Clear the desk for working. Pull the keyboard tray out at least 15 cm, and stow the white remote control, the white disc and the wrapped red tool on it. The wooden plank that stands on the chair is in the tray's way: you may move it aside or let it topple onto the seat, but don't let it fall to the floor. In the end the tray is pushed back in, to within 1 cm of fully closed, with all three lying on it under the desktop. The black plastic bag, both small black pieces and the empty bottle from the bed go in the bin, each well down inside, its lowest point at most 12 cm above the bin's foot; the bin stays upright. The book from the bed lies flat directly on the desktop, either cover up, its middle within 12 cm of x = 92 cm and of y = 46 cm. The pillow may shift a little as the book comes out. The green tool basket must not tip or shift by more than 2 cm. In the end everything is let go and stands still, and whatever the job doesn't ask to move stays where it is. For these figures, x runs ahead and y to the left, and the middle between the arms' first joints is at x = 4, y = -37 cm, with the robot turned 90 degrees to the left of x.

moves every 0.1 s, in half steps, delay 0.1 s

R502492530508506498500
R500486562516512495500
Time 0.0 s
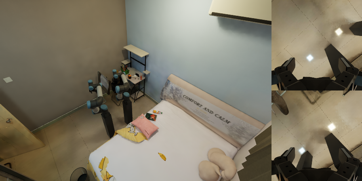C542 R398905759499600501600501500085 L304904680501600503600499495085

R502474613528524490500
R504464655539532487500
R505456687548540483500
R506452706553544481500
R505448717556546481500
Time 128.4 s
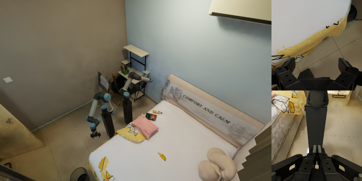C542 R530958770439554441430499571001 L347957490501600491402499482085

L733418582507464499500
L734424589505462498500
L732432597504460497500
L731438603502458496500
L730448612498456495500
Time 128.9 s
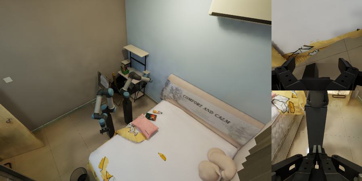C542 R530958770439554441430499571001 L382945502503600495407500464085

L729454619497454494500
L725464626494452490500
L724472632494450490500
L720478639492448489500
L720484643491448488500
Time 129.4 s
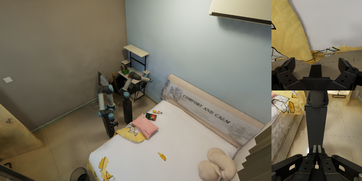C542 R530958770439554441430499571001 L417938519508599493418503442085

L719488645489448487500
L718490647489448487500
L716496650487448486500
L715500652487450486500
L715506652487454486500
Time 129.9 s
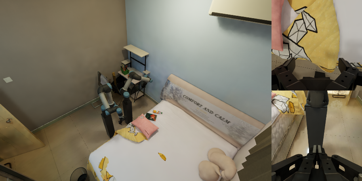C542 R530958770439554441430499571001 L450936540516598491437503422085

L714512654489458487500
L710520654489464487500
L706526653489468487500
L699534652490472485500
L693540651492476486500
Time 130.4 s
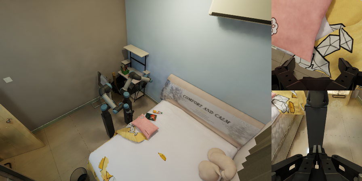C542 R530958770439554441430499571001 L481938563526596489455502411085

L689548651492480486500
L684554651492484486500
L680560651492488486500
L677566652494490485500
L674570652494494485500
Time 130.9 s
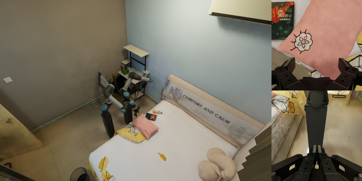C542 R530958770439554441430499571001 L509945585534593488465500406085

L672576653494496485500
L671578655494498485500
L669580654494498485500
L668582656494500485500
L668582656494500485500
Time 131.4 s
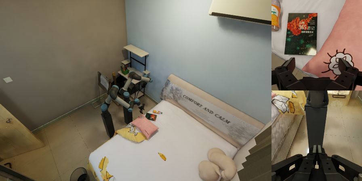C542 R530958770439554441430499571001 L534955608541590486467500406085

L668582656494500485500
L668584656494500485500
L665582652496500486500
L662582650496500486500
L638572630496500486500
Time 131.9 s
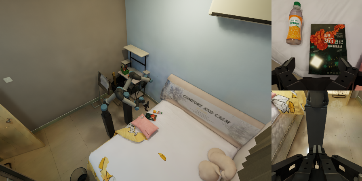C542 R530958770439554441430499571001 L559966630548586483467500406085

L617564612497500489500
L580548578497500494500
L550534550
L526524528
L513518514
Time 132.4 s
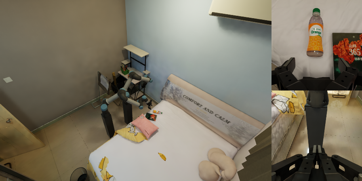C542 R530958770439554441430499571001 L575973645553583482467500405085

L505514507
L503512504
L499508502
L498504499
hold
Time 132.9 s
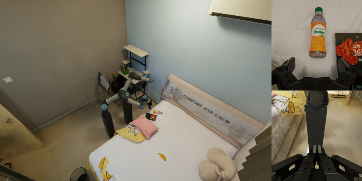C542 R530958770439554441430499571001 L577975647553583481467500406085

hold
hold
hold
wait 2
L501496498
L501494498
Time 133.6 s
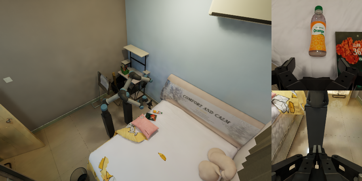C542 R530958770439554441430499571001 L576976647552583481467499406085

L503494499
L503494499
L502496501
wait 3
L516518491
L533536482
L548560474
L560580469
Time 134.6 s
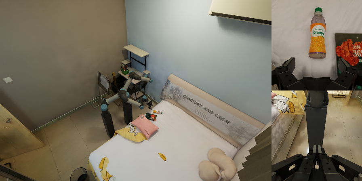C542 R530958770439554441430499571001 L578976646553583481467500406085

L560588469
L557590472
L552590476
L548588479
L543586480
